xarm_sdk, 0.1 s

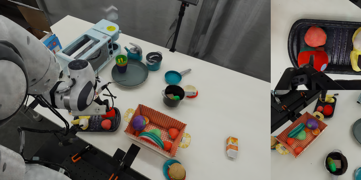R 353 114 119, -1 -1 -100, -51 86 0, 79. Camera 72 -255 871, 53 28 -80, 47 -89 0
arm.set_servo_cartesian([353.0, 113.7, 119.3, -179.7, -0.6, -149.4])
arm.set_gripper_position(758)

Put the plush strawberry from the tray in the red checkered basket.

arm.set_servo_cartesian([349.7, 91.1, 123.2, -180.1, 0.3, -151.3])
arm.set_gripper_position(750)
